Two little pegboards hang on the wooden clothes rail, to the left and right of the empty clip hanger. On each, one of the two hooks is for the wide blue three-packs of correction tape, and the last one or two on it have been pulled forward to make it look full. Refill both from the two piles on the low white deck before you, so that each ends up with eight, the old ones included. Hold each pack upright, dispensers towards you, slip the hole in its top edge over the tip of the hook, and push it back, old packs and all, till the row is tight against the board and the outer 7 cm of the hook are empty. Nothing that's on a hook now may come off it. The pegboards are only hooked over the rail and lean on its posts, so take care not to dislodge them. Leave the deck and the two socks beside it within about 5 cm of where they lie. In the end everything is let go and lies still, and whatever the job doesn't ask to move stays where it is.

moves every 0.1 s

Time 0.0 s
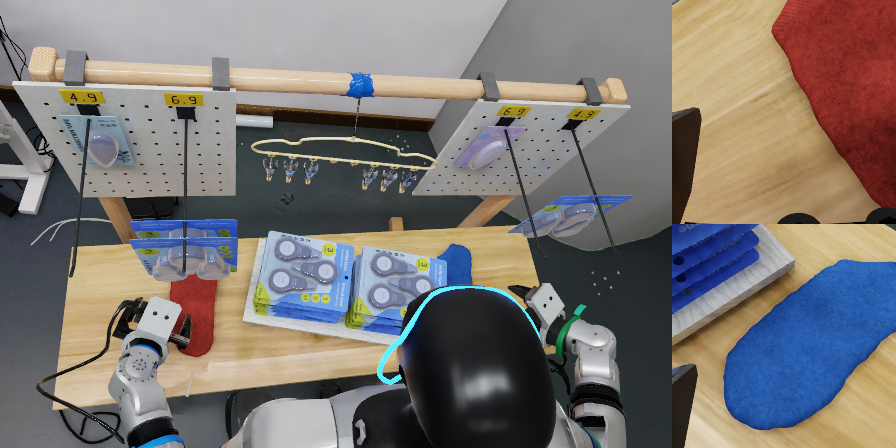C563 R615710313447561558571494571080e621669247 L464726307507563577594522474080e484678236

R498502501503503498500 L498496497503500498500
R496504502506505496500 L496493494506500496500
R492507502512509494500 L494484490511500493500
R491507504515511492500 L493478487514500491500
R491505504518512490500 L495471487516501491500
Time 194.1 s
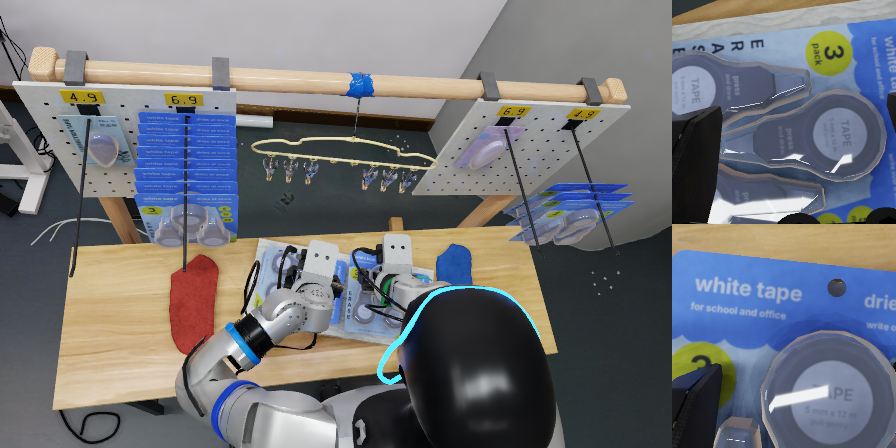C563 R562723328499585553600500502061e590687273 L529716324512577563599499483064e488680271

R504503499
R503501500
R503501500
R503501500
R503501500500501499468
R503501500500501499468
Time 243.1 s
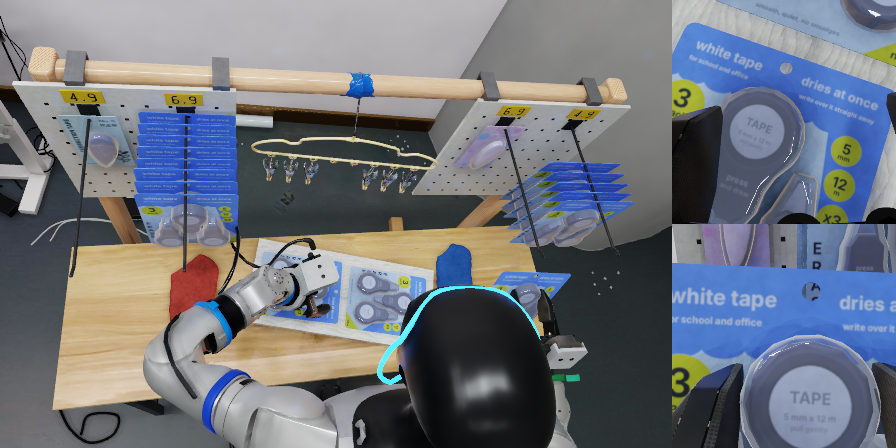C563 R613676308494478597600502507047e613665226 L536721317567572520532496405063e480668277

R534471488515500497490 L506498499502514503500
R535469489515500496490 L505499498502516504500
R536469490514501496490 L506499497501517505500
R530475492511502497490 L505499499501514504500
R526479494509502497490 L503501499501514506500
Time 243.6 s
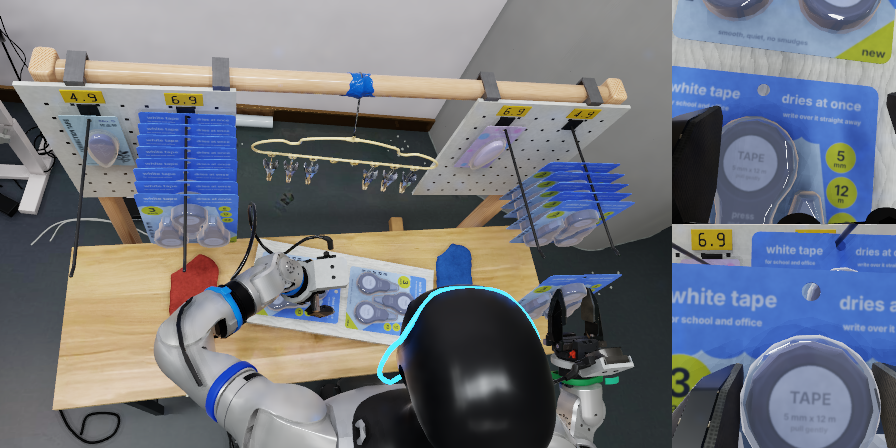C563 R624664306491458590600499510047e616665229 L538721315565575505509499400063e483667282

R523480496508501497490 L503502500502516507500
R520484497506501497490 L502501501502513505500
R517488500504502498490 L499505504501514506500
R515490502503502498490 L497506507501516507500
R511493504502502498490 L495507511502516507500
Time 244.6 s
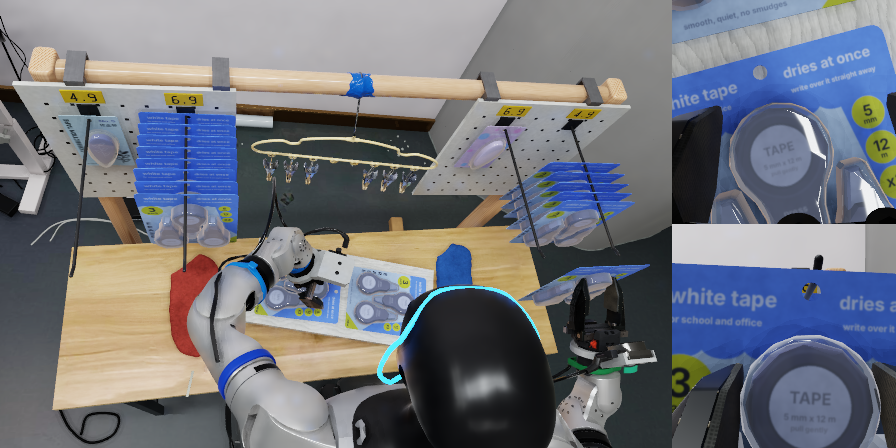C563 R630658308490448585599498511047e618666234 L537725318553583483474497404063e492666290

R505500501498502498490 L494500508501504501500
R505500500 L497499507
R505500499 L499498505
R505500499 L500497504
R505500499499502498490 L500497505
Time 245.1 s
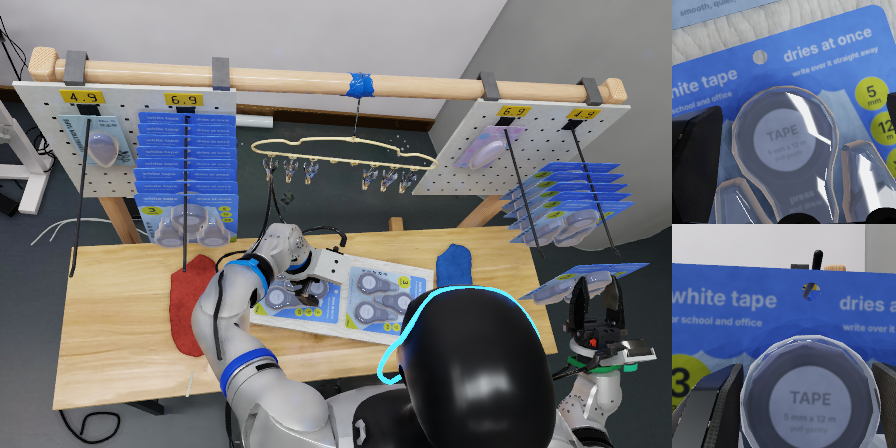C563 R630658309490449585599498510047e618666234 L535726319552583481470497405063e493666291

R504499499 L500497505
R503499499 L500498504
R502499499 L501498501
hold
hold
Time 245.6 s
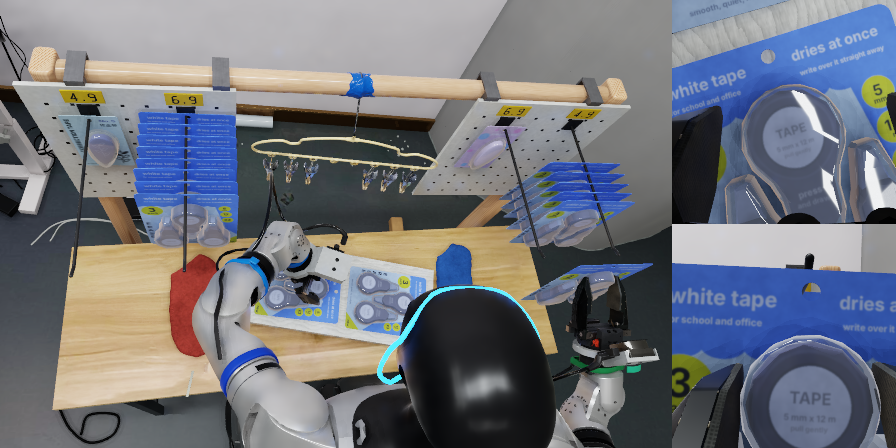C563 R631658309490449586600497509047e618666234 L535725319552584482470498405063e493666291

hold
hold
R500497500 L500507503500495500500
R501493501 L501513505500490500500
R500490502 L501518505500490500500
R499488502 L501518503499493500500
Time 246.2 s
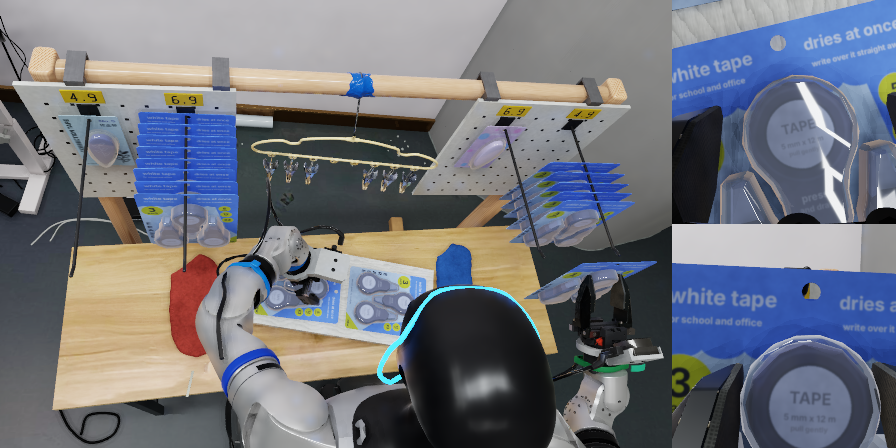C563 R631656309490450586600496509047e619665234 L535729320552584486477498403063e494668291

R499491502 L501513502500496500500
R499493502 L500510501
R499497503 L499506499500499500495
R499498503 L499504499499500500495
R499499504 L499503498499500500466
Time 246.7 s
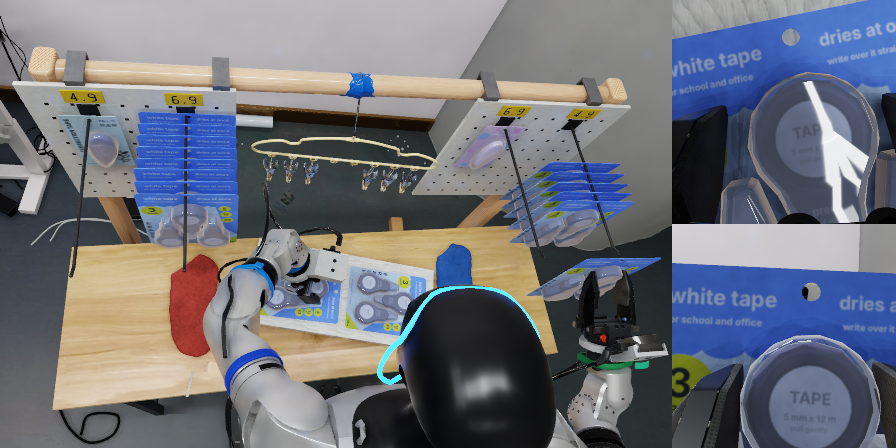C563 R631654310491450586600496508047e620663234 L536732321553584488481498402053e496669291

R499499505 L499503498500500500469
R498499505 L501502498500500500482
R498501506 L500502497500500500482
R498502506 L500499498499500500482
R499503507 L500495499
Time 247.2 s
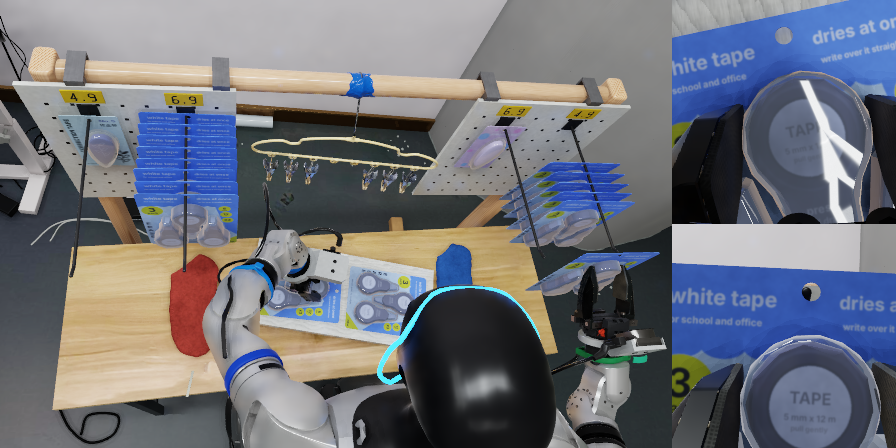C563 R631654312491449586600496508047e620664235 L536732321553584488480498402047e496669290

R499503506 L499487499
R499503505 L499479500
R499502504 L500475500500496497490
R499501502 L504475498499493494490
R499501501 L504475496498487492490
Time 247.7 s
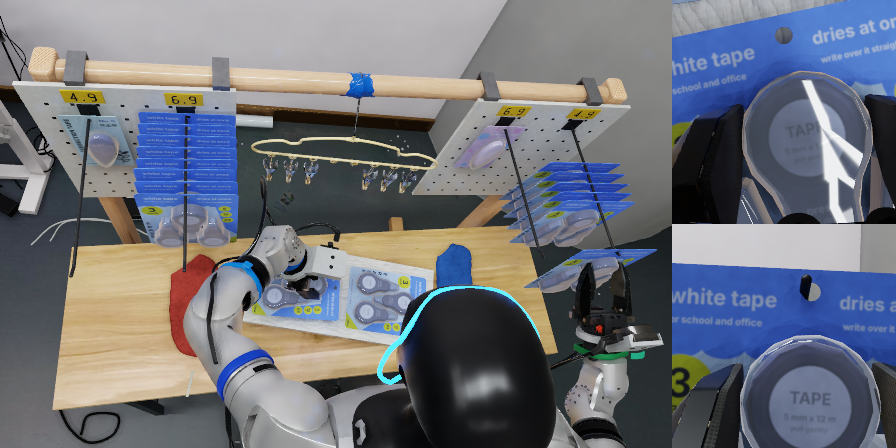C563 R631654313491450586600496508047e620665236 L534725320554583490485497401047e490666289

L502476495496483491490
L503478494495480490490
L507478495496479489490
L511479495496479490490
L512479497496479492490
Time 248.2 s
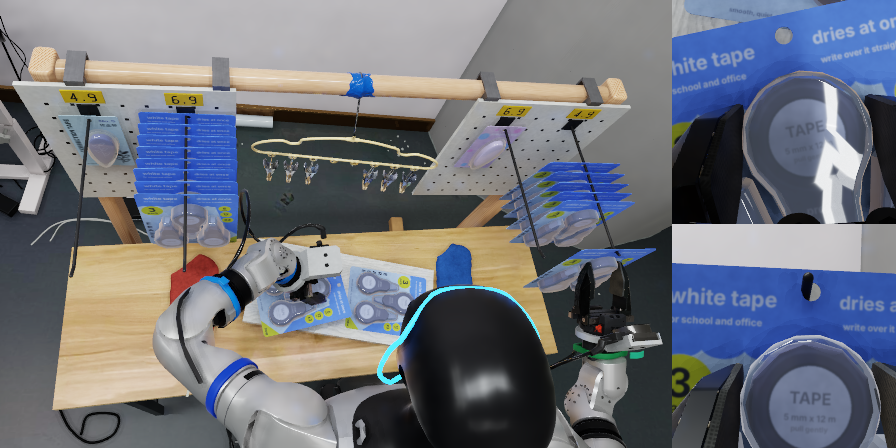C563 R631654314491450586600496509047e620665236 L535718317565576503514491401047e482664283

L514480497496479493490
L513481497496478494490
L513484496495478497490
L513485497495478498490
L514489498495478501490
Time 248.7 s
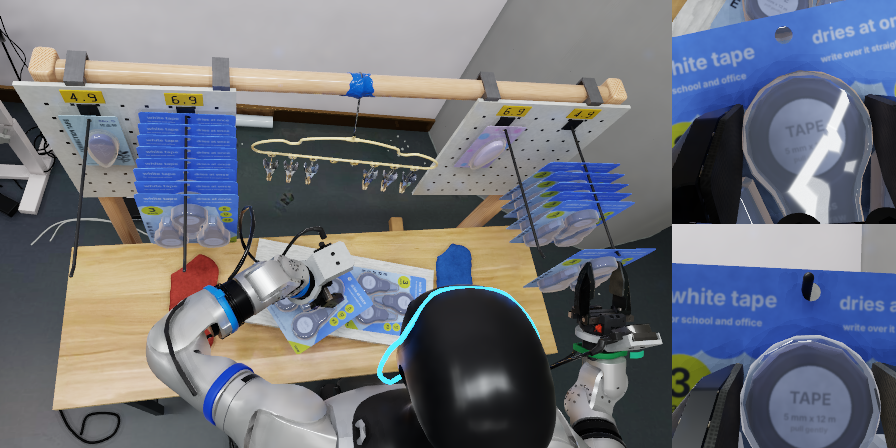C563 R631654314491450586600496509047e620665236 L539713316564574519543486411047e480665280

L516491499495479502490
L520496503496479503490
L520499507496479504490
L521505512496478505490
L520510516496478507490
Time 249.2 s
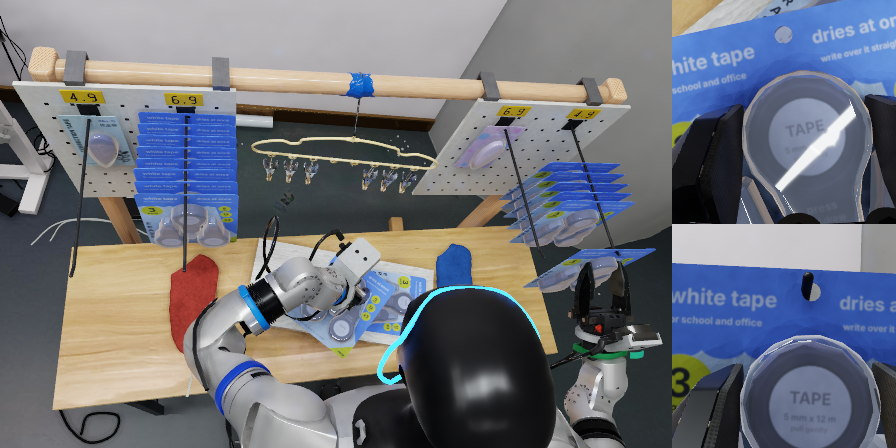C563 R631654314491450586600497509047e620665236 L550712319550579535571485432047e492674284

L523514517497479508490
L523518517498479509490
L522521514499480508490
L517521511501483508490
L514517510502487507490
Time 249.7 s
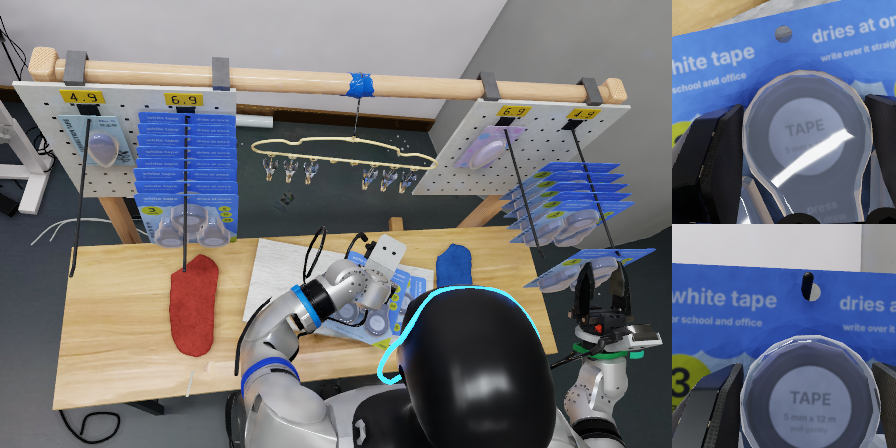C563 R631654314491450586600497509047e620665236 L560720324532585542588491453047e509679286

L510510508503491505490
L508508507503493504490
L508507505503495502490
L510506504503496501490
L509505504502496501490
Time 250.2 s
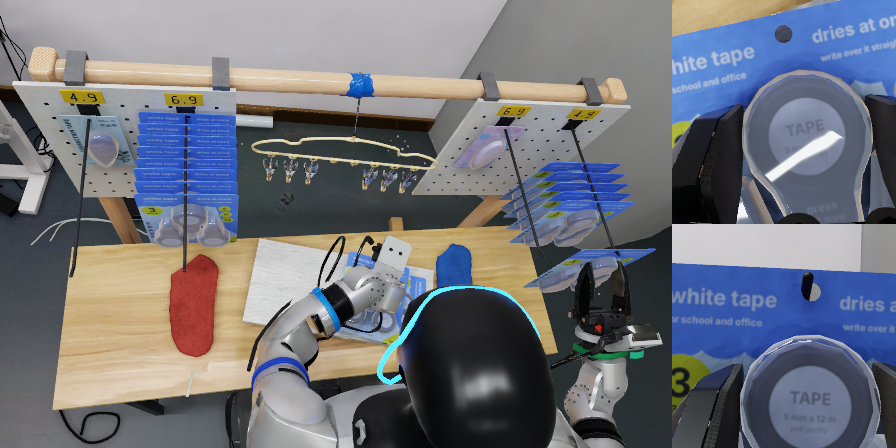C563 R631655314491450586600497509047e620665236 L562725327520585548594498465047e516679286

L509504503502497501490
L508502502
L505503501
L505503501
L506502500
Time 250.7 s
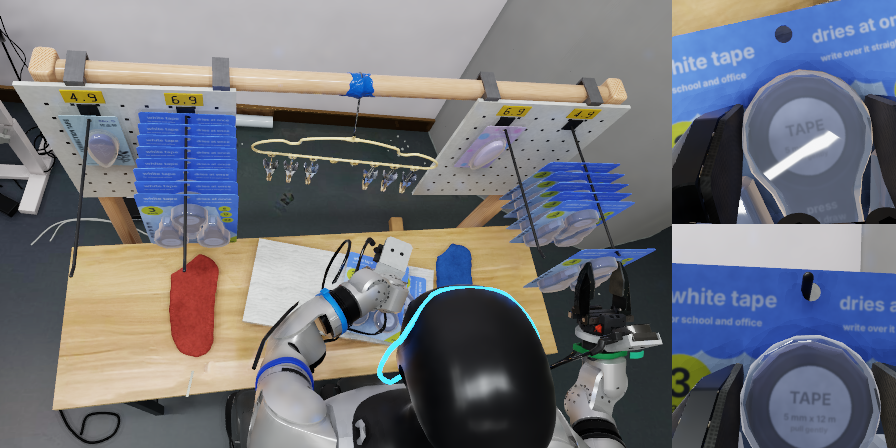C563 R631655314491450586600497509047e620665236 L563728328517585549595499468047e519679286

L506500499
L504500498
L504500498
L504499498
L503500498
